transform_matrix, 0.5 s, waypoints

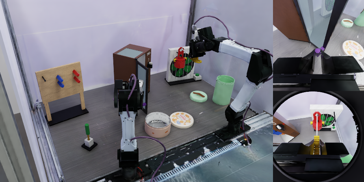R 393 -309 287, 88 -16 -45, -18 -98 0, 19. L 343 67 110, 65 -74 -20, -75 -66 1, 16. Camera -624 606 853, 75 -40 -52, -47 -88 0
right matrix: 0.446 -0.183 0.876 0.393 -0.082 -0.983 -0.163 -0.309 0.891 0.001 -0.453 0.287; gripper: 0.019
left matrix: 0.139 -0.751 0.646 0.343 -0.147 -0.661 -0.736 0.067 0.979 0.007 -0.202 0.110; gripper: 0.016

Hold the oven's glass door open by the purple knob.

right matrix: 0.448 -0.191 0.874 0.401 -0.084 -0.982 -0.171 -0.311 0.890 0.003 -0.455 0.289; gripper: 0.000
left gripper: 0.000
